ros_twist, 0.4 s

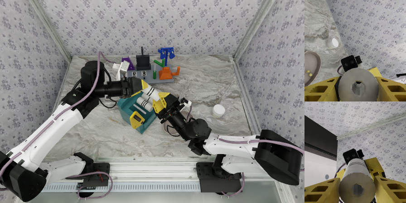R 223 -24 309, 70 63 34, -1 48 -88, 36. L 251 34 339, 24 -94 -25, -33 -32 89, 36. Camera -112 -3 855, 50 1 -86, 0 -100 -1

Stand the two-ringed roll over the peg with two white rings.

right_twist: {linear: {x: -0.001, y: 0.002, z: -0.006}, angular: {x: -0.03, y: 0.03, z: 0.01}}
right_gripper: {position: 0.080}
left_twist: {linear: {x: -0.004, y: 0.000, z: 0.000}, angular: {x: 0.00, y: 0.00, z: -0.03}}
left_gripper: {position: 0.000}
